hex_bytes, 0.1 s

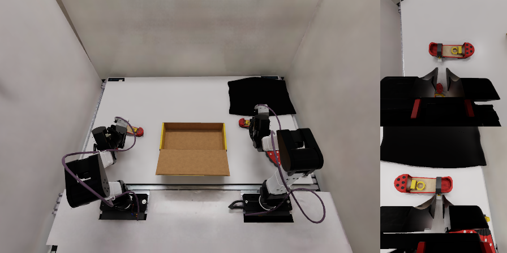R 339 907 576, 25 52 82, 96 -24 -14, 12. L -370 888 526, 3 49 87, 94 28 -18, 24. Camera 946, -2 84 54, 100 2 0

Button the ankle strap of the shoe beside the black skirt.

800800800800800800BA2800800800800800800BA0
